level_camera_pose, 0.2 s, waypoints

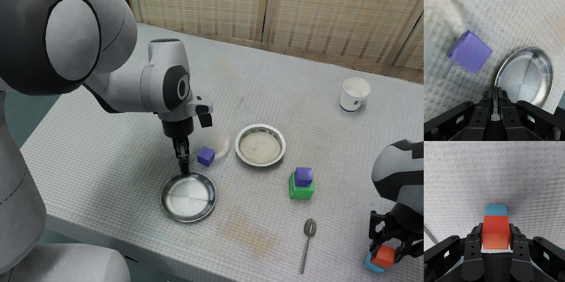R 383 748 203, -16 92 -34, 90 0 -44, 33. L -66 782 428, 9 89 -45, 18 -46 -87, 5. Camera 812, 1 84 55, 100 -1 0
R596687301484592466590500456033 L484696357509589455518454413005

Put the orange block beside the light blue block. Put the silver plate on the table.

R596679301483592466590500456000 L483697357509589456518455413000
